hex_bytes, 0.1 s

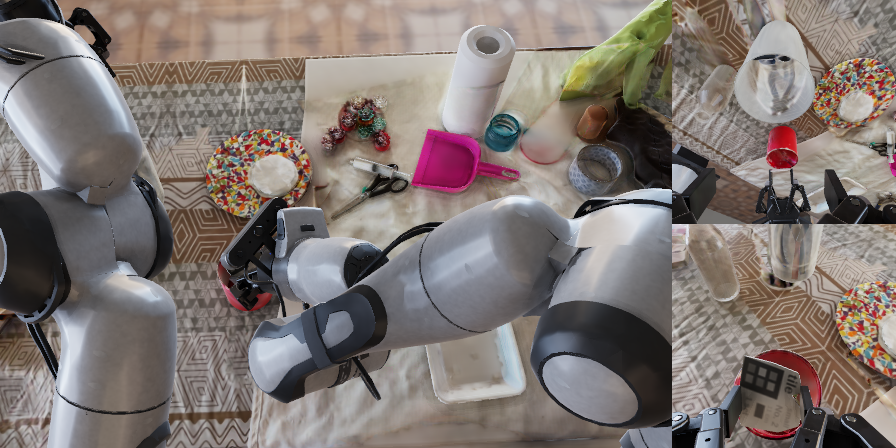R -143 991 425, -52 78 36, 57 1 82, 52. L -365 788 614, 36 88 -30, 65 -1 76, 88. Camera 1112, 0 89 45, 100 0 0

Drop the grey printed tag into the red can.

8087FD7FF80C7FF80935E800800800800800800014
